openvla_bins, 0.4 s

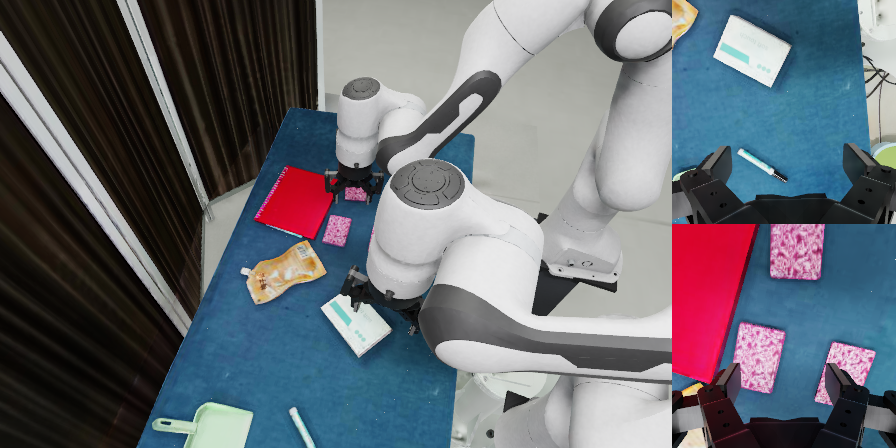R 40 -62 1101, -2 58 81, 100 3 1, 66. L 77 146 706, -4 57 82, 92 35 -20, 85. Camera 975, 1 -57 -82

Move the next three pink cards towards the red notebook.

128 130 124 128 129 127 197 128 128 128 128 128 128 255
